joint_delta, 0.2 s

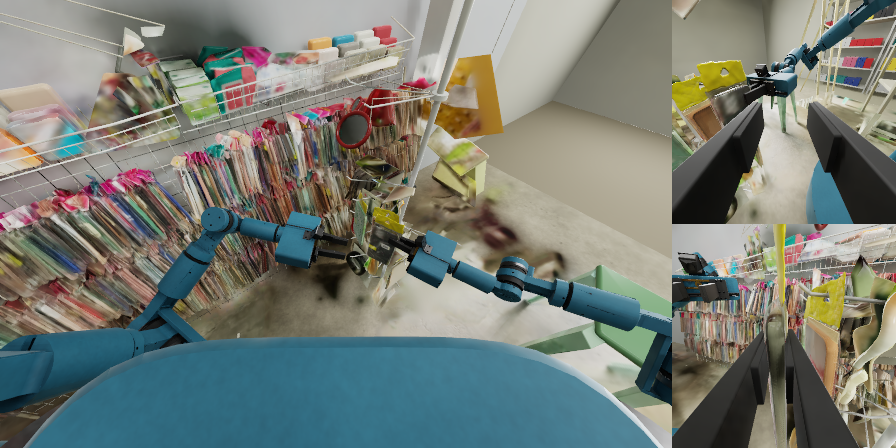R joints 130 -46 14 96 -136 -17 8, 457 -167 730, 55 83 -1, 83 -55 0, 10. L joints -110 -90 125 -102 -81 69 56, 399 -13 771, -18 -97 -15, -98 18 0, 36. Torso joints 37. Base. Camera 63 2 1268, 65 0 -76, -1 -100 0

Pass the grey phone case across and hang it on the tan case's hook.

R503500497497499497504490 L500500500500500500500499
